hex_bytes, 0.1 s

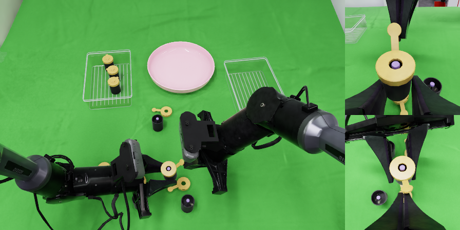R 33 555 267, -56 83 -1, -11 -6 99, 0. L -6 598 265, 91 35 25, 23 9 -97, 27. Camera 688, 0 82 57, 100 0 0

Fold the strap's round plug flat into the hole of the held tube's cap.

8527F781E800800800FFF800800800800800800DF1
